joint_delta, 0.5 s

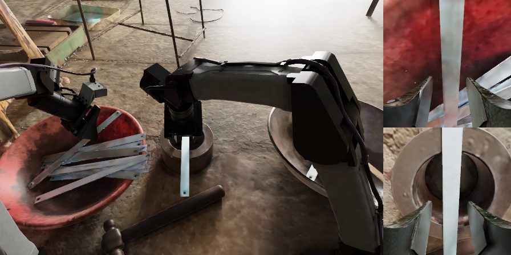R joints 47 124 106 -54 21 49, 348 13 91, 47 -4 -88, -9 -100 0, 49. L joints 6 110 82 -42 26 50, 416 300 81, 34 -41 -85, -76 -65 1, 47. Camera -86 20 576, 70 -5 -72, -10 -99 -3

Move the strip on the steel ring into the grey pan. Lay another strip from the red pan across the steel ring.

R501504503496499499451 L501500496501500501453
